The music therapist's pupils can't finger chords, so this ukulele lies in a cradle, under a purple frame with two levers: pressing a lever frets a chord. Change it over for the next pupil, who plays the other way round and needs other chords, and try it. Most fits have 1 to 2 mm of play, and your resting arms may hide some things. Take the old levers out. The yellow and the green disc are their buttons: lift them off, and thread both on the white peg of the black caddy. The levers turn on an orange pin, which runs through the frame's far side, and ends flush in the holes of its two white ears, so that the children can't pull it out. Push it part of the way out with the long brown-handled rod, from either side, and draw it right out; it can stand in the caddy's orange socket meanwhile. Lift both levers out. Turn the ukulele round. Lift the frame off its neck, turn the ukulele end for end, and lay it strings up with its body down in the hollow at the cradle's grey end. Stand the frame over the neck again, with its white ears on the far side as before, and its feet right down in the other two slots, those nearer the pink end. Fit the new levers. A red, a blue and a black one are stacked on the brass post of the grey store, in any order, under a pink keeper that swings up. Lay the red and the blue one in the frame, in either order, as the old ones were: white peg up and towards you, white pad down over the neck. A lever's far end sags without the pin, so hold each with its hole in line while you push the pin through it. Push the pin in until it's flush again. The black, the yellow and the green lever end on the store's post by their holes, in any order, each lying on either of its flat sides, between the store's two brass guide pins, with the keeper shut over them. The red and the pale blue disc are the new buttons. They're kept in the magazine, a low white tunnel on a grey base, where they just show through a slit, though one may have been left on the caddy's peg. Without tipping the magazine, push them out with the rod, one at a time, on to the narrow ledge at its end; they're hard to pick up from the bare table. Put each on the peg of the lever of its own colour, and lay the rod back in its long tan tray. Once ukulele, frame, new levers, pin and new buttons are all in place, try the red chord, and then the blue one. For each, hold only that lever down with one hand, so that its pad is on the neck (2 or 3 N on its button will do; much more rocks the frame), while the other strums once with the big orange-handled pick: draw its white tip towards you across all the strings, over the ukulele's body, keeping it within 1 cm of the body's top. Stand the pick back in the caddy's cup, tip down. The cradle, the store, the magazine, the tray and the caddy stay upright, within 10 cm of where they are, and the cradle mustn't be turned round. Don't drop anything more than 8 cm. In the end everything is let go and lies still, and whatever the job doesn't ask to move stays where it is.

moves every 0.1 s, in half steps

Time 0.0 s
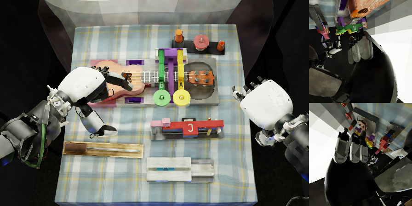C570 R555697314459591505544524414093 L475688315581554476532494595094

R485500534499494498462
R475500568497486495462
R472498586499488494472
R478500585499494491488
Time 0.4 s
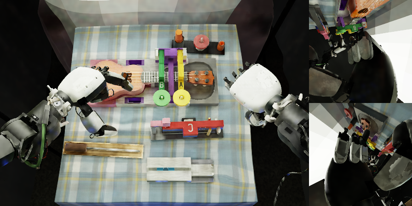C570 R550696324461592499551521417059 L475688315581554476532494595094

R475502580496498489500
R470502580496500486500
R467502582495506487500
R465504583493512488500
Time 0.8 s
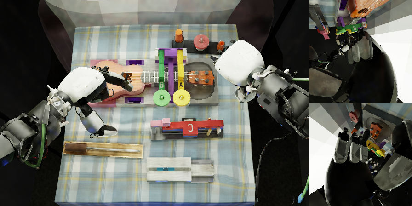C570 R545696337468595496552514416058 L475688315581554476532494595094

R456504602488522484500
R445504620483532480500
R443502608487532478500
R445502588495528475500
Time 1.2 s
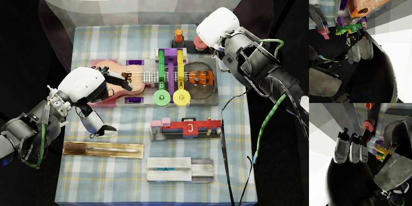C570 R538696359481598493533500406058 L475688315581554476532494595094

R452504579499536470500
R454504583501544467500
R461520560501534474500
R463532536502520487500
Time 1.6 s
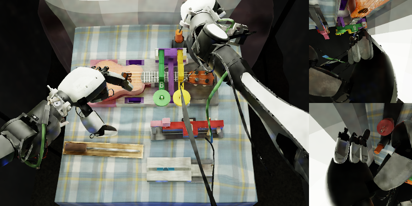C570 R533697371497600496511497401058 L475688315581554476532494595094

R479526515501508495500
R498516504
R506504503
R511500503
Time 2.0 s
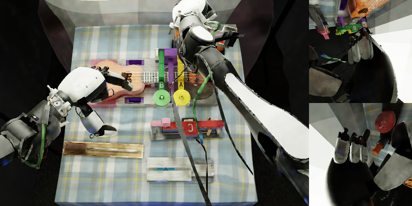C570 R528701372499600496508496400058 L475688315581554476532494595094

R508500502
R506500503
R505500501
R505500501
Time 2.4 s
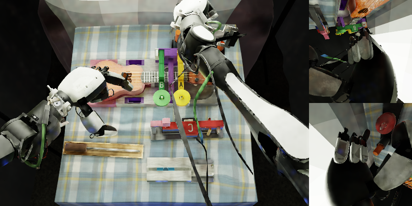C570 R529701372499600496508496400058 L475688315581554476532494595094

hold
hold
R504514500
R508528498
R508536498
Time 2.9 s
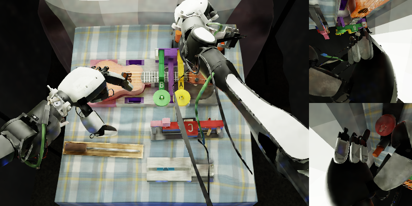C570 R530703373499600497508497400058 L475688315581554476532494595094

R503536498
R503522501
R490512499
R490506499500498500460
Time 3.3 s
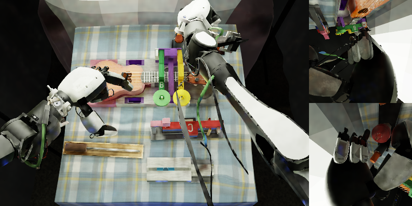C570 R531707373499600497507497400052 L475688315581554476532494595094

R495504499502500499460
R497504499500500500460
R497502499499500498463
R496502498499500498463
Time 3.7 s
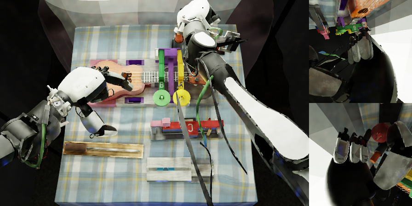C570 R531707373500600497507497400041 L475688315581554476532494595094

R496502498500500500463
R496502498
hold
R500478500
